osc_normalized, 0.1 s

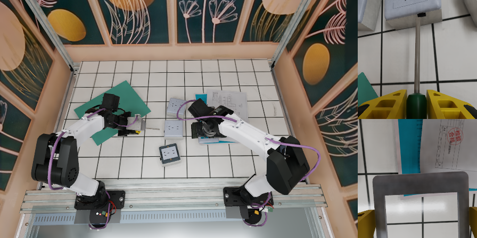R 251 -149 103, 29 -5 -96, 1 -100 6, 86. L 297 155 73, 18 -60 -78, -96 7 -28, 18. Camera -142 -20 933, 49 -1 -87, -2 -100 0

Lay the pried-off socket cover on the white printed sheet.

[0.023, -0.048, 0.002, -0.002, -0.007, -0.002, -0.75, 0.000, 0.000, 0.000, 0.000, 0.000, 0.000, 1.00]
